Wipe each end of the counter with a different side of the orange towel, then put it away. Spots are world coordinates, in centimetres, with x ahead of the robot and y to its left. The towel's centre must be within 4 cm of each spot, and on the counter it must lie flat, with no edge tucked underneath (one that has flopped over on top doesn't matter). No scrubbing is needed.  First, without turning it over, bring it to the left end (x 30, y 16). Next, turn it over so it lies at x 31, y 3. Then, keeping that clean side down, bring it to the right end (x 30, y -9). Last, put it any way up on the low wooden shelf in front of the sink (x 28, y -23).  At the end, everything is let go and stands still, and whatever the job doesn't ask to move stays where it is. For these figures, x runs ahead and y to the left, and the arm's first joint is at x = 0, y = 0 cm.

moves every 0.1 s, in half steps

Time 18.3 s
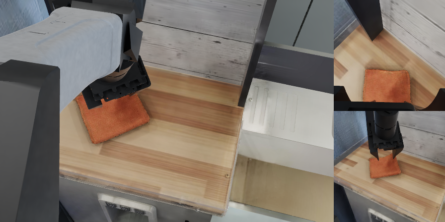C558 R478644339478585547591501541049

R496506493
hold
hold
hold
R498518499501504498500
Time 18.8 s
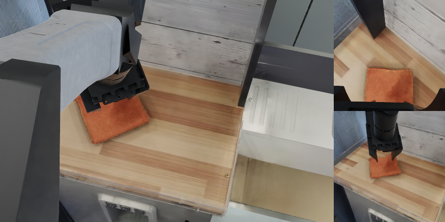C558 R478645339477585547591501542049

R496540499501508498500
R495550495498508499500
R499552489494510500500
R503546490494510500500
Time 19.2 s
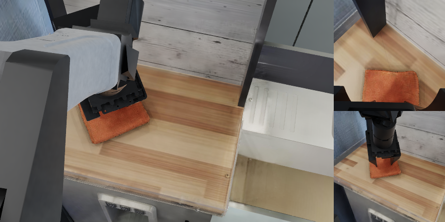C558 R477652339477584549591501542049

R505540495494508498500
R502528494494510498500
R497526489492512498500
R488526484490518499500
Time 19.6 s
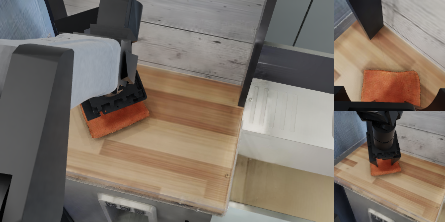C558 R477653341479583551592499540049

R479524484490524499500
R465524482489534501500
R456524480487544503500
R446522477486552505500
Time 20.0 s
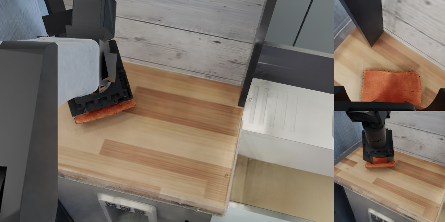C558 R471653343486583554596498529049

R442520476488560505500
R442520476490564506500
R444520478490568506500
R449520480490566506500
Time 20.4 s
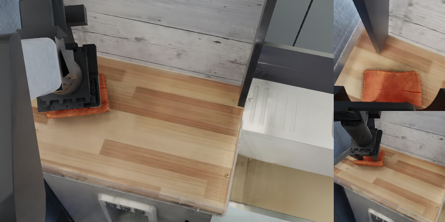C558 R460653342499584555600498505049

R452520485493564504500
R461518489493556504500
R465518492495548505500
R475518493494536507500
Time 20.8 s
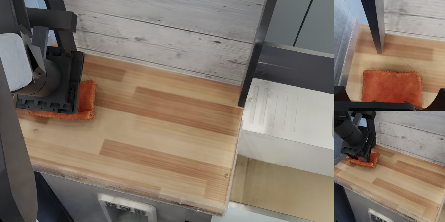C558 R455654341512584554598497482049

R479518494494528507500
R485486496494518507500
R487456494492512506500
R474452503500508515490
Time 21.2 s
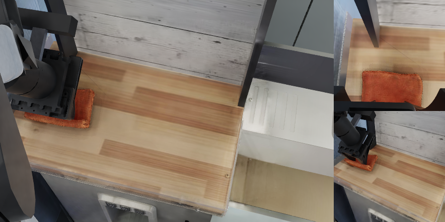C558 R454653337515587546597496475045

R461450522513506522490
R454448531517506528500
R461452531516504523500
R464458532517504521489
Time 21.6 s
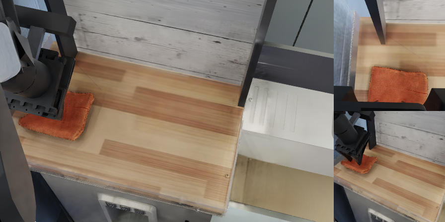C558 R450652337509588546597504475035

R466462532517504521489
R467466528517506521500
R469470523515506521500
R471474517513506520500
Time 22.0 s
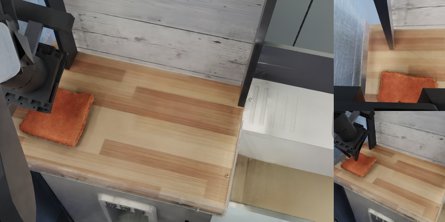C558 R446650340503586551596512474028

R472480511510504517500
R480484505506504514500
R487484503506504510500
R491484504506504508500
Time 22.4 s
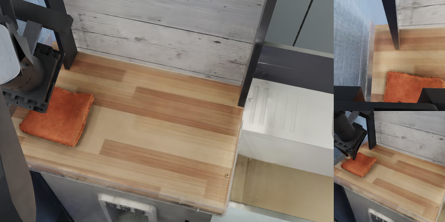C558 R444650341499586552595517474028

R495482505507504506500
R494482507507504506500
R494482507507504506500
R496484505505504504500
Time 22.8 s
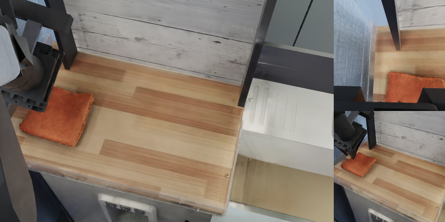C558 R443649341498585553595519474028

R497490503
R499496502
hold
hold
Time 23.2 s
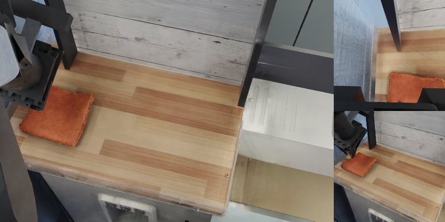C558 R443648341498584554594520473028

hold
R495506503500506500500
R493510504500510500500
R490514506500512500500
R496518507501514498500
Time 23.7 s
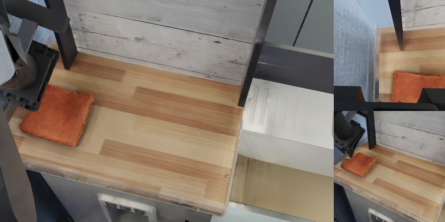C558 R440648342497583555593522471028

R503524505499510496500
R508532502497508495500
R511540497493506494500
R512542493491504494500
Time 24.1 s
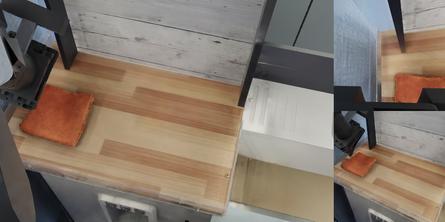C558 R440649343498582557592524469028

R513536491491502494500
R512530493493502494500
R510526494493502494500
R510526494493502494500
